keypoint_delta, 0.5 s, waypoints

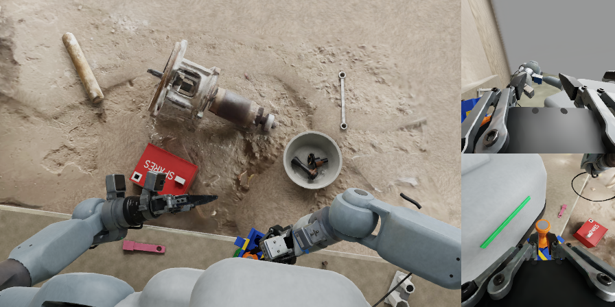R 44 1238 15, -67 69 -28, -39 -1 92, 16. L -50 1103 141, 91 -41 11, -40 -91 -12, 65. Camera 1551, 0 98 21, 100 0 0

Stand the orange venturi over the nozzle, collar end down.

R499513500494500514506501486 L499499501500498499502507500
